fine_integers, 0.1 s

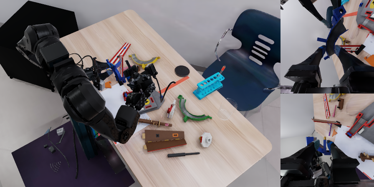R 274 61 194, 7 82 -57, 9 -57 -82, 21. L 232 122 200, 98 -11 -16, -17 -8 -98, 26. Camera -98 -572 1094, 33 47 -82, 83 -56 1
27396,6110,19363,-21734,-577,-1241,2125,23168,12215,20027,-13458,13694,-12693,2578

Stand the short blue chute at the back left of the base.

27276,3727,20723,-21814,-483,-1260,2186,23169,12215,20027,-13458,13694,-12693,0
